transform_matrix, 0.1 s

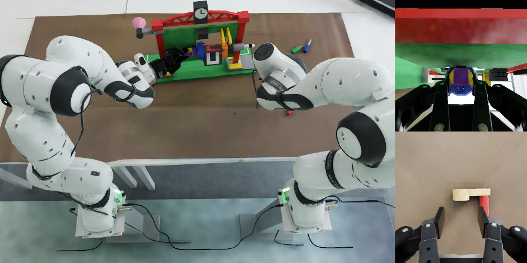R 383 -345 68, 8 -42 -90, -69 -67 26, 49. L 536 60 165, 58 -82 -1, 1 -1 100, 34. Camera -249 16 1089, 42 0 -91, -2 -100 -1
right matrix: 0.715 -0.695 0.080 0.383 -0.606 -0.673 -0.424 -0.345 0.348 0.255 -0.902 0.068; gripper: 0.049
left matrix: 0.818 0.006 0.576 0.536 0.576 -0.014 -0.818 0.060 0.003 1.000 -0.014 0.165; gripper: 0.034

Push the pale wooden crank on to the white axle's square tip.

right matrix: 0.747 -0.662 0.063 0.385 -0.578 -0.694 -0.428 -0.348 0.327 0.284 -0.901 0.062
left matrix: 0.817 0.005 0.577 0.536 0.577 -0.013 -0.817 0.060 0.004 1.000 -0.014 0.165; gripper: 0.000
